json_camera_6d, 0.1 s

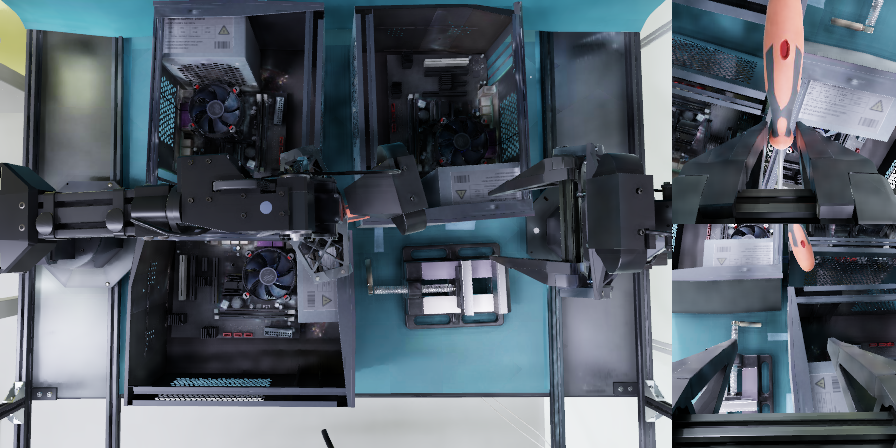R 192 1 477, -72 4 69, -1 -100 5, 68. L -17 -7 559, 9 4 100, 26 96 -6, 19. Camera 830, 2 -5 -100
{"right": {"position": [0.192, 0.001, 0.477], "rotation": [-0.693, -0.030, -0.720, -0.011, -0.999, 0.052], "gripper": 0.068}, "left": {"position": [-0.017, -0.007, 0.559], "rotation": [0.962, -0.261, -0.077, 0.257, 0.965, -0.059], "gripper": 0.019}}

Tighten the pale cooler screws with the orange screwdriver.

{"right": {"position": [0.192, 0.001, 0.477], "rotation": [-0.694, -0.030, -0.719, -0.010, -0.999, 0.051], "gripper": 0.068}, "left": {"position": [-0.018, -0.003, 0.541], "rotation": [0.934, -0.200, -0.295, 0.185, 0.980, -0.078], "gripper": 0.000}}
